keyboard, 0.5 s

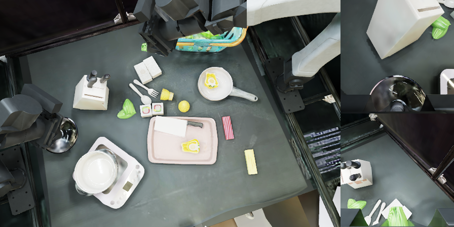R -48 547 318, -75 64 18, 27 4 96, 33. L -339 638 84, 21 92 34, 85 0 -53, 22. Camera 723, 0 97 22, 100 0 0

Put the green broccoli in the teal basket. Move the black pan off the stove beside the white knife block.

R> d40 r8 w39 q1 l4 x10 L> a6 f19 w6 x11
